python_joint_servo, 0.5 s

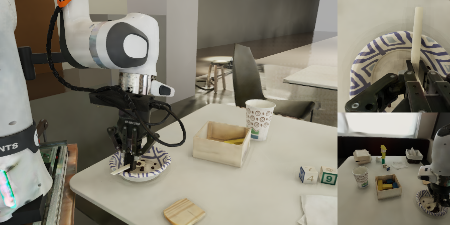R joints 8 2 5 -171 -28 159 -13, 240 52 31, -16 -20 -97, -80 60 1, 13. Camera 172 -532 376, 26 90 -34, 96 -27 0
arm.servo_j([0.135, 0.038, 0.089, -2.981, -0.493, 2.782, -0.223])
arm.gripper.move(0.013)

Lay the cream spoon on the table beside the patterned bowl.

arm.servo_j([0.152, -0.122, 0.101, -3.035, -0.292, 2.758, -0.398])
arm.gripper.move(0.000)
